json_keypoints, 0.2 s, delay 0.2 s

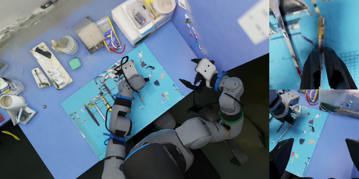R 158 -278 192, 73 32 -60, 36 -93 -5, 82. L 257 -105 17, 16 -2 -99, -19 -98 -1, 8. Camera 168 -44 984, 6 -4 -100, -59 -81 0
{"right": {"points": [69.7, -316.1, 264.0, 139.0, -230.5, 194.3, 176.1, -325.2, 189.2]}, "left": {"points": [238.5, -102.7, 135.8, 254.7, -118.8, 17.2, 259.9, -91.5, 17.4]}}

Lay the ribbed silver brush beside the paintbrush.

{"right": {"points": [69.6, -316.1, 264.1, 138.9, -230.5, 194.4, 176.0, -325.2, 189.3]}, "left": {"points": [239.2, -102.8, 161.8, 256.1, -114.7, 43.2, 259.8, -95.0, 43.4]}}
